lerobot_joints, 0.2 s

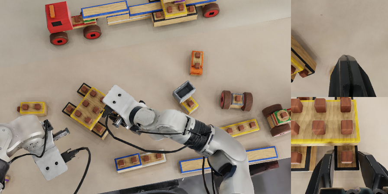R joints -65 -22 44 3 69 59 -21, 334 72 59, 44 54 -72, 78 -63 1, 31. L joints -116 86 -114 -1 -2 -46 -70, 243 230 111, 0 4 -100, -40 91 4, 0. Camera 70 17 929, 31 -3 -95, -10 -100 0
{"right_j1.pos": -64.7, "right_j2.pos": -22.2, "right_j3.pos": 44.3, "right_j4.pos": 2.8, "right_j5.pos": 68.8, "right_j6.pos": 59.4, "right_j7.pos": -20.9, "right_grip.pos": 39, "left_j1.pos": -116.2, "left_j2.pos": 86.0, "left_j3.pos": -114.4, "left_j4.pos": -1.0, "left_j5.pos": -2.4, "left_j6.pos": -45.9, "left_j7.pos": -70.2, "left_grip.pos": 0}

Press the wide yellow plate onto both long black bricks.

{"right_j1.pos": -64.9, "right_j2.pos": -22.7, "right_j3.pos": 43.2, "right_j4.pos": 2.1, "right_j5.pos": 69.4, "right_j6.pos": 59.6, "right_j7.pos": -21.0, "right_grip.pos": 0, "left_j1.pos": -116.2, "left_j2.pos": 86.0, "left_j3.pos": -114.4, "left_j4.pos": -1.0, "left_j5.pos": -2.4, "left_j6.pos": -45.9, "left_j7.pos": -70.2, "left_grip.pos": 0}
